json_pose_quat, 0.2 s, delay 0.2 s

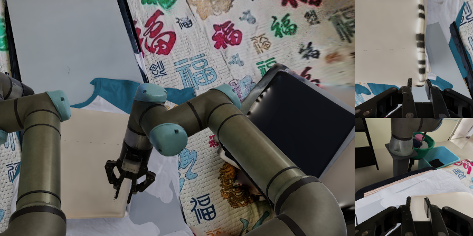R 370 103 182, -51 45 -73, 50 85 17, 29. L 683 260 171, 6 -29 -96, 46 86 -23, 30. Camera 91 35 1300, 37 -11 -92, -29 -96 0
{"right": {"position": [0.370, 0.103, 0.182], "rotation": [0.324, -0.216, -0.905, -0.170], "gripper": 0.029}, "left": {"position": [0.683, 0.260, 0.171], "rotation": [0.064, 0.228, 0.962, -0.135], "gripper": 0.030}}

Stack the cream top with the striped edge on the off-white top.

{"right": {"position": [0.370, 0.100, 0.209], "rotation": [0.323, -0.216, -0.906, -0.171], "gripper": 0.030}, "left": {"position": [0.684, 0.262, 0.190], "rotation": [0.066, 0.229, 0.962, -0.135]}}
